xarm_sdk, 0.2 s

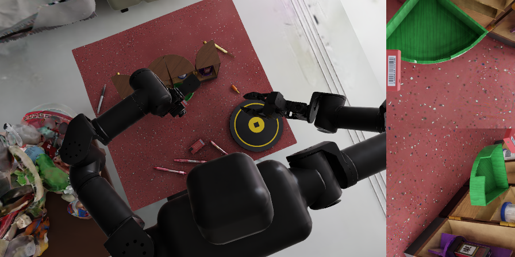R 305 -251 143, 53 63 -57, 76 -64 0, 39. L 387 3 169, 7 -16 -98, -96 -30 -2, 34. Camera 138 42 1349, 12 -5 -99, -38 -92 0
right.set_servo_cartesian([304.8, -251.1, 143.4, 179.8, -54.9, 50.0])
right.set_gripper_position(352)
left.set_servo_cartesian([386.9, 2.6, 169.3, -178.7, -10.0, -73.0])
left.set_gripper_position(309)

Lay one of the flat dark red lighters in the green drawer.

right.set_servo_cartesian([305.1, -251.4, 143.5, 179.8, -54.9, 50.0])
right.set_gripper_position(351)
left.set_servo_cartesian([405.9, -11.5, 170.3, -178.5, -10.1, -71.4])
left.set_gripper_position(145)
